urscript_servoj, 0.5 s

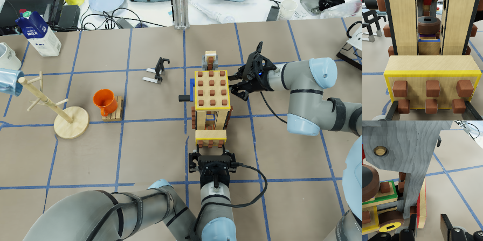R joints 80 -64 117 -166 -47 -75, 635 -162 108, 39 63 -67, 91 -36 20, 34. L joints -142 -132 -121 31 131 -31, 416 -82 69, 87 -2 -50, -3 -100 0, 78. Camera 177 -20 802, 42 4 -91, -2 -100 -5
servoj([1.3943, -1.1255, 2.0370, -2.8947, -0.8171, -1.3030]) # right
rq_move(157) # right
servoj([-2.4748, -2.2974, -2.1112, 0.5492, 2.2939, -0.5327]) # left
rq_move(29) # left

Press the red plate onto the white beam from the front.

servoj([1.4003, -1.1058, 2.0276, -2.8887, -0.8120, -1.2905]) # right
rq_move(158) # right
rq_move(146) # left
